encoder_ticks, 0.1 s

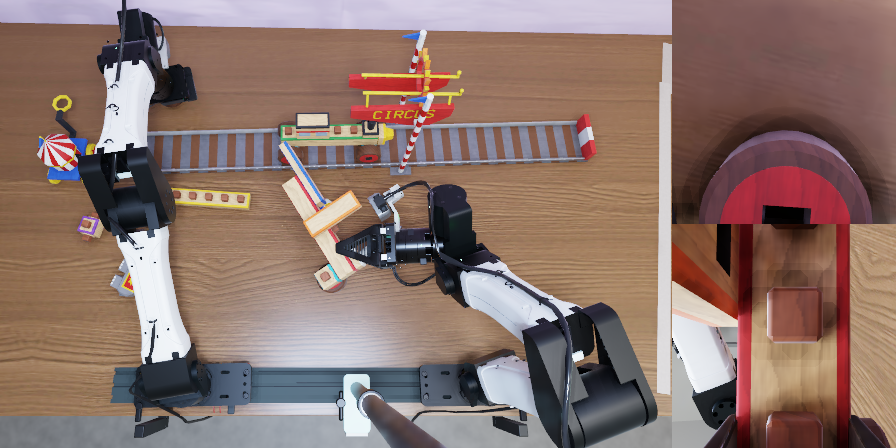R joints 18 85 25 24 -67 49, 220 -12 148, 1 97 -23, 13 -22 -97, 31. L joints 8 158 143 -57 -1 -3, 585 351 18, 32 7 -95, 22 -97 1, 79. Camera 40 21 912, 28 -2 -96, 0 -100 2
2251,3012,2333,2317,1286,2602,31,2144,3845,3676,1400,2032,2012,79

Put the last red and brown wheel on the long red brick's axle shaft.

2251,3012,2333,2317,1286,2602,0,2144,3847,3676,1413,2033,2017,80
